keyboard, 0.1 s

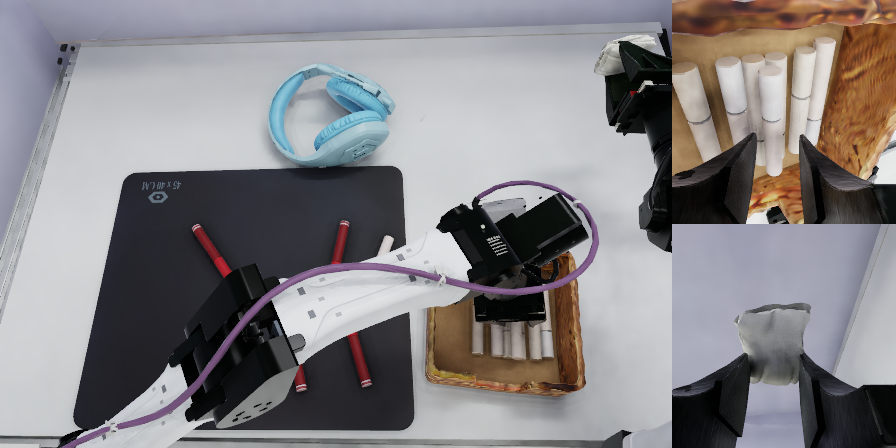R 350 521 487, 7 7 100, -1 100 -6, 37. L 215 698 204, 40 90 15, 92 -39 -9, 32. Camera 737, -4 89 45, 100 4 0

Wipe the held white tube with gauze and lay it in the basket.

R> x37 L> z2
